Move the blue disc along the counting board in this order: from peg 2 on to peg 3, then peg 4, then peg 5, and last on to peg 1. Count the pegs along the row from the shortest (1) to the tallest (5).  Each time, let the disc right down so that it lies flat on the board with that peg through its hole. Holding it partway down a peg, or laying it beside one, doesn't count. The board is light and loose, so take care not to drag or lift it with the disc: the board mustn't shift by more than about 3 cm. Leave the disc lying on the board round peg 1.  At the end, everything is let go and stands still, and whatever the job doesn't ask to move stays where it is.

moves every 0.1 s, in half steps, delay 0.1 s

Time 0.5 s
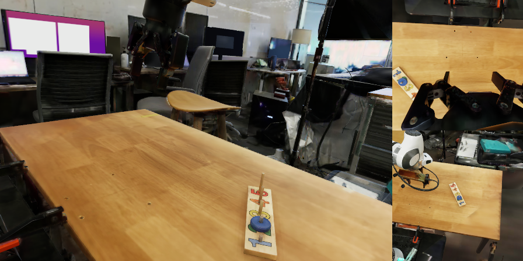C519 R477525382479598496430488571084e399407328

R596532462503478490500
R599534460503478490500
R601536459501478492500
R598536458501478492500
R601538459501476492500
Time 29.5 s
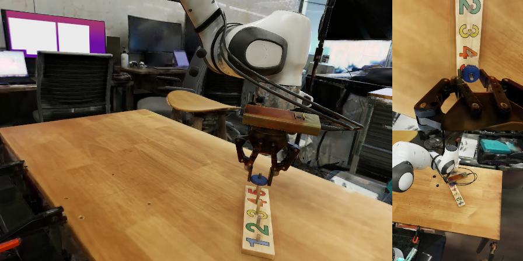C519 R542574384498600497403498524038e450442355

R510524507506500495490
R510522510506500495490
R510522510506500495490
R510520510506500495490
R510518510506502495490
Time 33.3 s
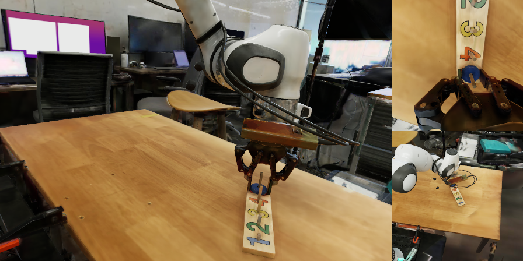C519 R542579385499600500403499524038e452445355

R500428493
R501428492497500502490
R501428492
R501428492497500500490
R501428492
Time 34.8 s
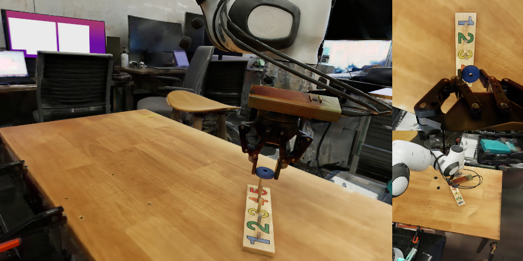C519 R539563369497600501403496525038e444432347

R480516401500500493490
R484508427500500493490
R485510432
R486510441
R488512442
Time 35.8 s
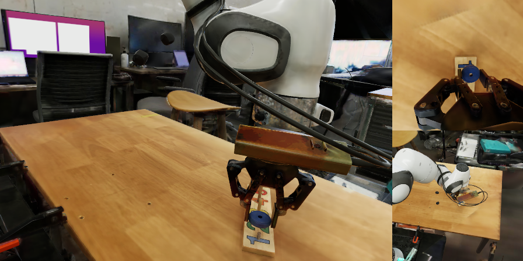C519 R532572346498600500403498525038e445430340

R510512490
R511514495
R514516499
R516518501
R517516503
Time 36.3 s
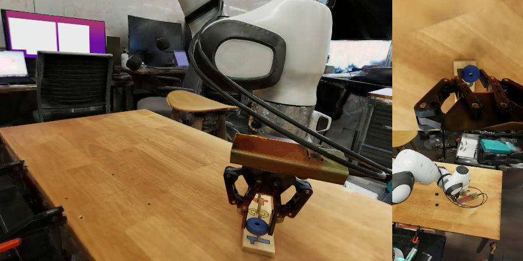C519 R531575345498600500403499525038e446431340

R518514504
R520508503
R520502500
R522500499
R522498499
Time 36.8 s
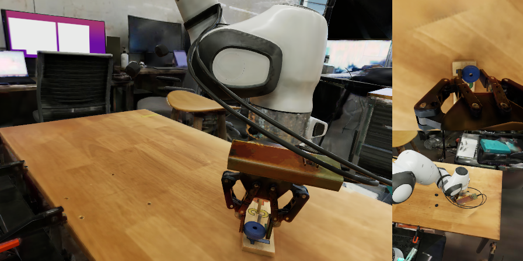C519 R531577345499600500403499525038e447432340

R520498500
R516500501
R511502502
R506502501
hold
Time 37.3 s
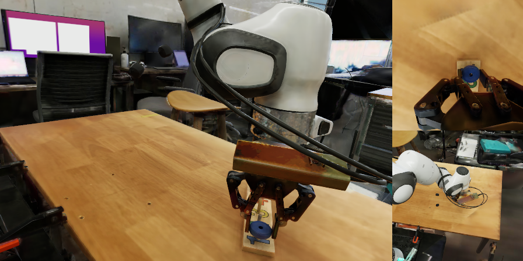C519 R533577345500600500403500525038e447432340

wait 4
R498500504
R498500507498498501490
R498500507
R498500504
hold
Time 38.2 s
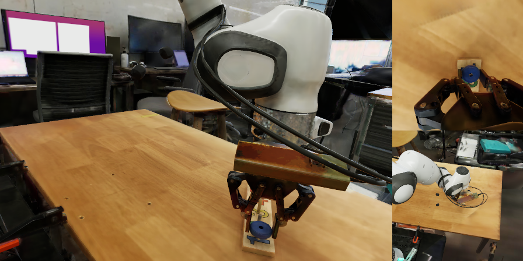C519 R533577346500600500403500525038e448433340

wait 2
R500500500
R501502502
R502504499
R500506497
R499510496
R499510496
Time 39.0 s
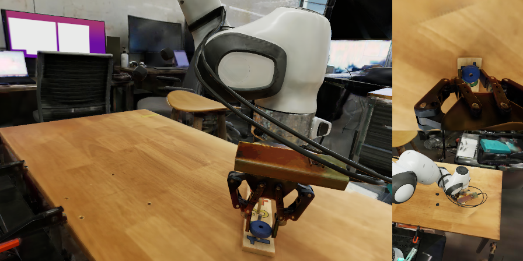C519 R534578347500600500403500524038e448433340

R498512494
R498512494
R499512496
R502512496
R502508496
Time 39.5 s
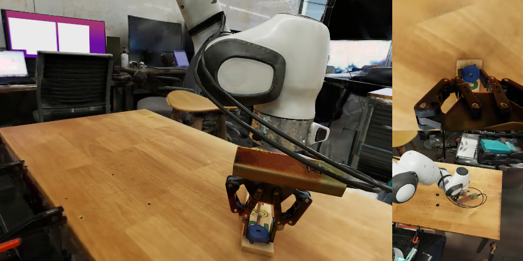C519 R533580346499600500403499524038e449434341

R503504498
R505502496
R505500496
R505500496
R503500498
hold
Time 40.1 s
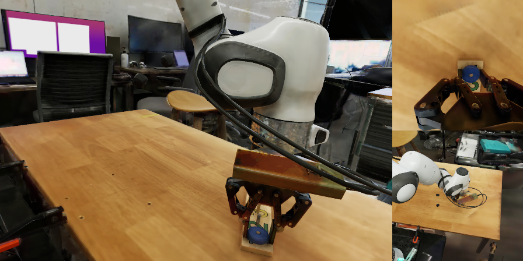C519 R533580346499600500403499524038e449435341

hold
hold
hold
R498500497500500500534
R496500498501500502534
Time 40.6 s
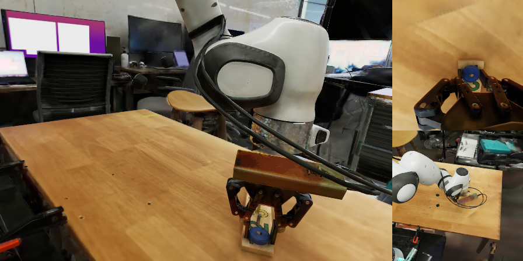C519 R533581346500600500403500524038e449435341

R493502498501500502534
R492502496501500502527
R488496497501500504519
R484488495500500507511
R482466496502500506500
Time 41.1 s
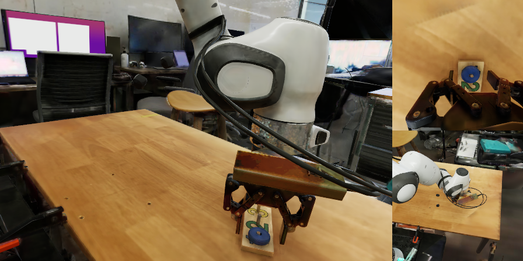C519 R533581346500600499403500524070e449435341

R483444497502500506500
R484412499
R486386501501498504500
R486374501
R484370502500500503500
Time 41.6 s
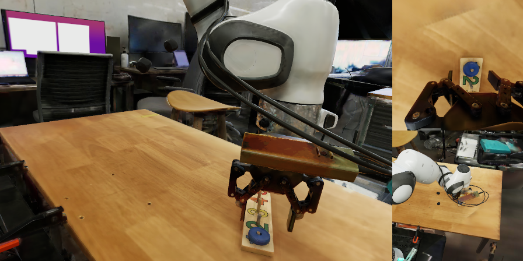C519 R535572345500600500403500524072e446431339

R480388503
R475404503500502503500
R472438503
R468464501498504504500
R468482501498504507500
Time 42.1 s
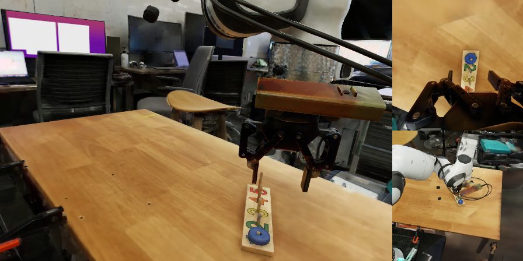C519 R537555346503600501403502522072e438424337

R470490500498504507500
R473490500498504507500
R474490502496504505500
R478488501498504504500
R484488502
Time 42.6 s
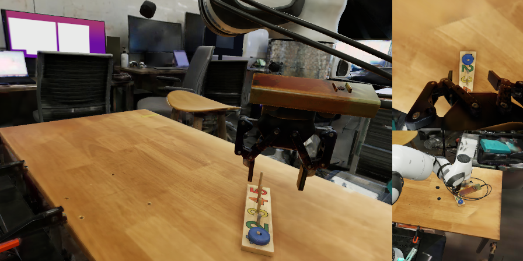C519 R535554346501600500403501523072e437423337

R490492500
R496496498
hold
hold
R503504500
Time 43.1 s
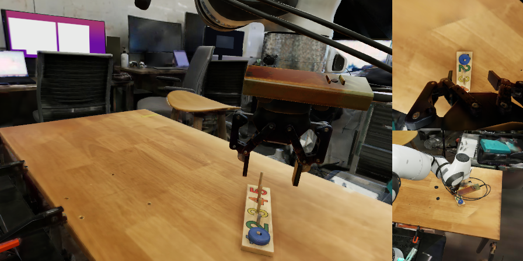C519 R533553346500600500403500525072e435421337

R504504502
R504502502
R506502501
R506502501
R506502501
R506502501
R506502501
R506502501
R506502501
R506502501
R506502501
R506502501
R506502501
R503502500
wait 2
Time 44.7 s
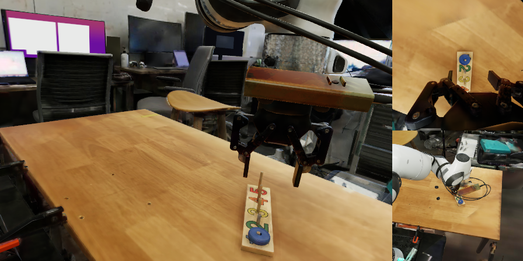C519 R533553346500600500403500524072e435422337

done
